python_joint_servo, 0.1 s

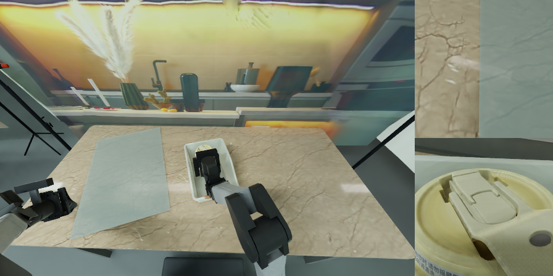R joints 23 125 70 31 10 3, 527 -22 28, 89 21 -40, 23 -97 2, 72. L joints 53 101 64 -13 26 26, 300 527 65, 69 19 -69, 29 -96 2, 44. Camera 79 -45 700, 70 2 -72, 1 -100 -1
right.servo_j([0.408, 2.173, 1.213, 0.550, 0.167, 0.053])
right.gripper.move(0.072)
left.servo_j([0.924, 1.771, 1.125, -0.233, 0.459, 0.461])
left.gripper.move(0.044)

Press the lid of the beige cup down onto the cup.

right.servo_j([0.394, 2.189, 1.193, 0.585, 0.165, 0.067])
right.gripper.move(0.066)
